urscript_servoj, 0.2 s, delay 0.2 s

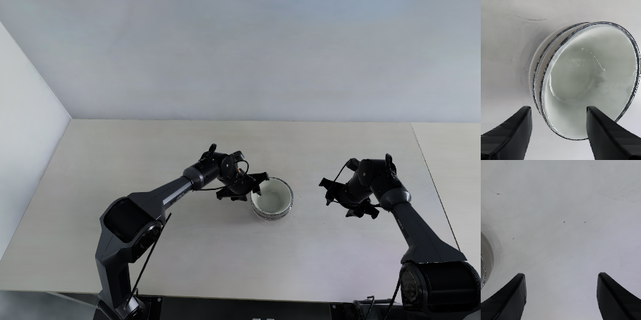R joints 5 85 -60 6 66 34, 273 -263 166, 7 9 -99, -54 -83 -12, 55. L joints -37 110 -83 -23 49 -35, 327 -11 135, 9 -42 -90, 19 -88 43, 43. Camera -88 4 936, 56 2 -83, 2 -100 -1
servoj([0.0901, 1.4797, -1.0509, 0.1106, 1.1518, 0.6004]) # right
rq_move(115) # right
servoj([-0.6387, 1.9147, -1.4431, -0.4031, 0.8497, -0.6101]) # left
rq_move(145) # left

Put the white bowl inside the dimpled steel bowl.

servoj([-0.6019, 1.8274, -1.4794, -0.3702, 0.9813, -0.6336]) # left
rq_move(115) # left
